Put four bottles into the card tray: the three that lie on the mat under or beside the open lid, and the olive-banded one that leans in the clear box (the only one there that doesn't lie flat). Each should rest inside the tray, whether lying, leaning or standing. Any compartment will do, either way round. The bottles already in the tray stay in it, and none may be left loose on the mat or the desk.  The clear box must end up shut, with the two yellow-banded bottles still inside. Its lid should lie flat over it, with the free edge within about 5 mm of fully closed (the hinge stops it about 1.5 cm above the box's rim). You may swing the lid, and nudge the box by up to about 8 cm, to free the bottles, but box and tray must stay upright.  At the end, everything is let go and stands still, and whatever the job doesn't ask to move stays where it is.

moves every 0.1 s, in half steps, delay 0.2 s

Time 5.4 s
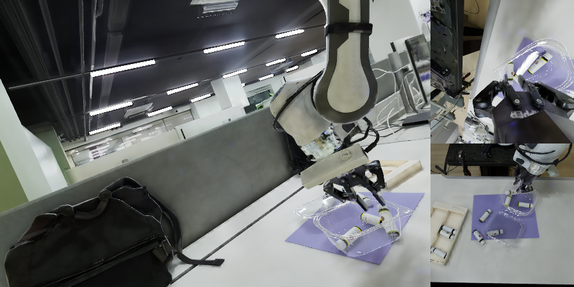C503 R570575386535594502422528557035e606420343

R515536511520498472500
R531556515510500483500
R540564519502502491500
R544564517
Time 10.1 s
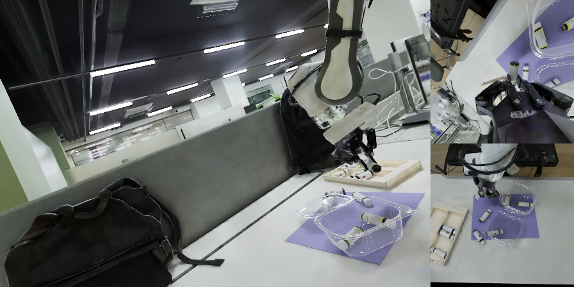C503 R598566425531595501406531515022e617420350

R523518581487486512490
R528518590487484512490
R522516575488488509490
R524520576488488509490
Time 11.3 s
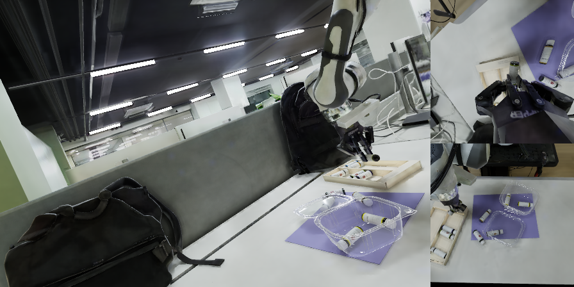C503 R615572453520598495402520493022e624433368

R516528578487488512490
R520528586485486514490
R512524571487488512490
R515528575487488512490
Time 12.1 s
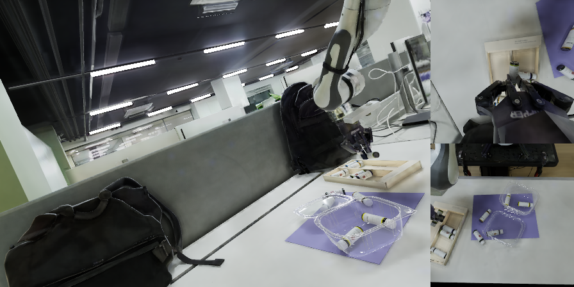C503 R627578474514598489403511478022e631449381

R503524559491492513490
R500522554491492513490
R498518548490494511490
R494516541492494510490
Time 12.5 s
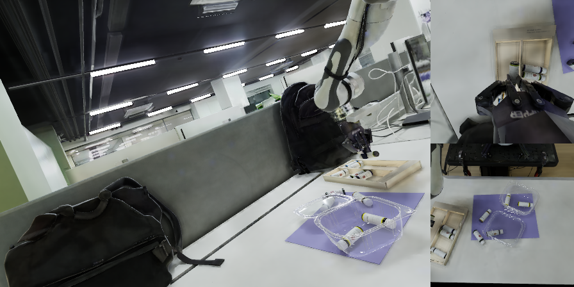C503 R631580481511598487404508473022e634457385

R493514535492496510490
R489514530494496510490
R490512525494496508490
R490510523494498508490
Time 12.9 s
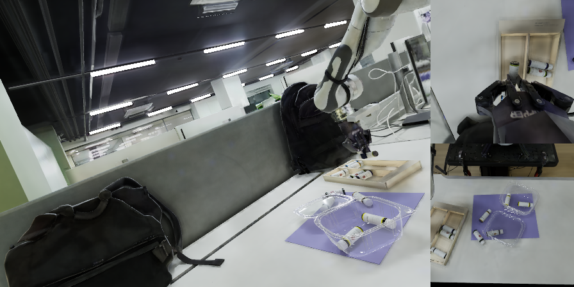C503 R633582487510598485405505470022e635465388

R489510521494498508490
R486508518494498508490
R485508512494498508490
R481506507496500507490
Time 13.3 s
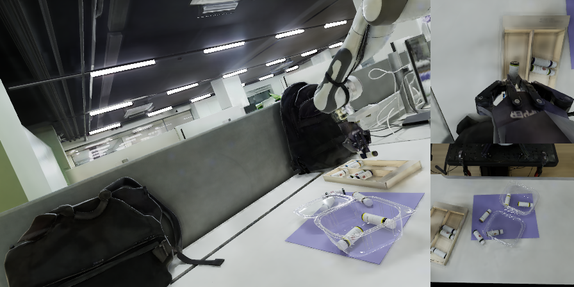C503 R634583489509598485405504469022e635469389

R480506503496500507490
R482504501496500507490
R482502501496500507490
R486502502497500505490
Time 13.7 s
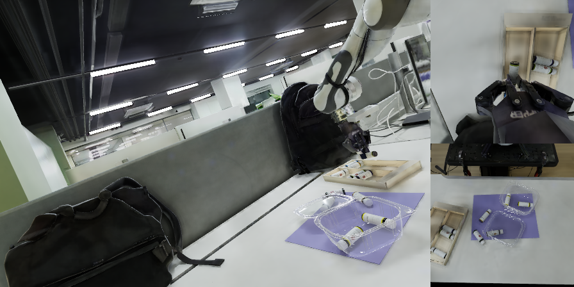C503 R634583490508598484405503468022e635471390

R490502503
R494502502
hold
hold
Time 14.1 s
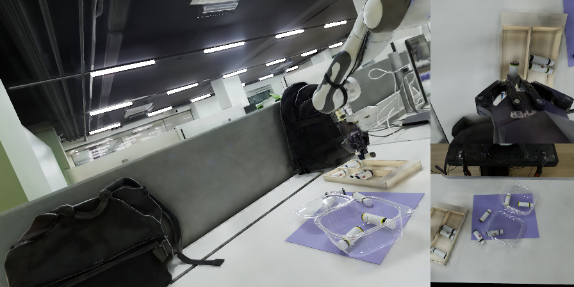C503 R632584490506598483405500468022e635473390

hold
hold
hold
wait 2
R504498499
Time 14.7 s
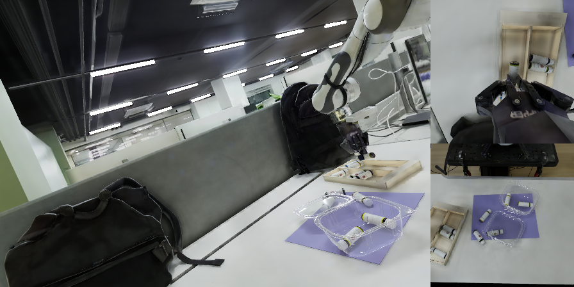C503 R632584490506598483405500468022e635473391

R504498499
R505514497502500499490
R507530496506500500490
R507544496509500502490
R507552496509502502490
R505548495507502502490
R505542497
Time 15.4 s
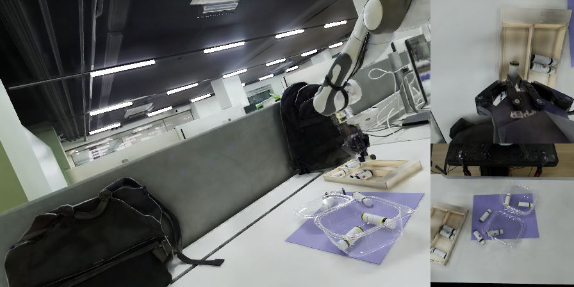C503 R632587490506599484405500468022e635474391

R502530499
R502522501
R501514504
R501510504
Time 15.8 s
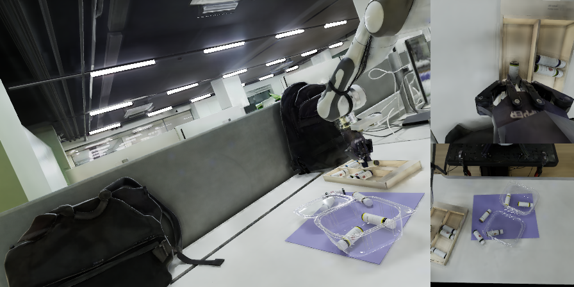C503 R633592489505599485405500468022e636475391

R501510504
R501510504
R501510504504502501514
R502512501504502501508
R502510499502502501508
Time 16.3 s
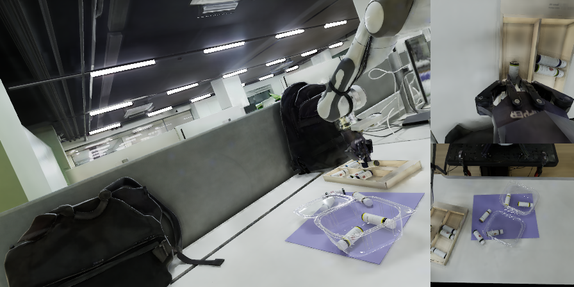C503 R633592490505599486405500468022e636475391

R501508498
hold
R498496501
R498494501
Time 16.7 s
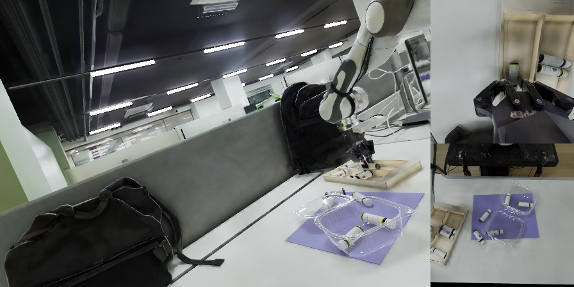C503 R633594490504599487405500469030e636475391

R498494501
R498494501
R498494501
R498494501
R498466501
R498438499
R485412491497510503500
R474396478491520504500
R457414464487532507500
